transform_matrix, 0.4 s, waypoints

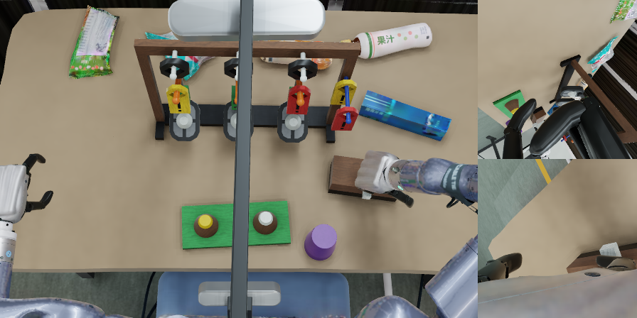R 321 -309 114, -30 -46 -84, 46 70 -55, 83, tips -15 73 148, -24 142 153, -27 73 96, -43 81 86, -57 79 69. L 330 389 176, 50 -63 -59, 83 16 54, 56, tips 24 79 133, 44 124 147, 37 72 86, 53 78 76, 67 77 62. Camera -72 0 1278, 38 0 -93, 1 -100 0
right matrix: -0.834 0.464 -0.299 0.321 0.552 0.697 -0.458 -0.309 -0.004 -0.547 -0.837 0.114; gripper: 0.083; thumb: -0.015 0.073 0.148; index: -0.024 0.142 0.153; middle: -0.027 0.073 0.096; ring: -0.043 0.081 0.086; little: -0.057 0.079 0.069
left matrix: 0.245 0.830 0.501 0.330 0.761 0.156 -0.630 0.389 -0.601 0.535 -0.593 0.176; gripper: 0.056; thumb: 0.024 0.079 0.133; index: 0.044 0.124 0.147; middle: 0.037 0.072 0.086; ring: 0.053 0.078 0.076; little: 0.067 0.077 0.062

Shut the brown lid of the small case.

right matrix: -0.835 0.461 -0.299 0.320 0.550 0.697 -0.460 -0.307 -0.004 -0.549 -0.836 0.124; gripper: 0.088; thumb: -0.015 0.074 0.147; index: -0.024 0.141 0.153
left matrix: 0.244 0.830 0.502 0.330 0.760 0.157 -0.630 0.389 -0.602 0.535 -0.593 0.176; gripper: 0.057; index: 0.044 0.123 0.147
